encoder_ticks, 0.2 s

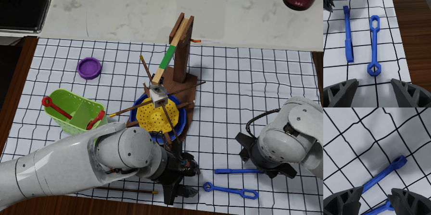R joints -30 -18 9 -126 161 1 -80, 284 -228 71, 1 -1 -100, -58 -81 0, 36. L joints 56 -51 -21 -119 -15 46 -39, 236 -86 54, -6 -64 -76, -99 10 0, 40. Camera 88 -12 806, 42 3 -91, 8 -100 0
1708,1846,2154,614,3884,2055,1142,36,2685,1468,1811,697,1882,2575,1599,40

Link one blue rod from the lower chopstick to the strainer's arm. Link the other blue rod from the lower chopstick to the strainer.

1697,1854,2166,610,3942,1777,1150,35,2685,1470,1813,696,1879,2574,1602,41
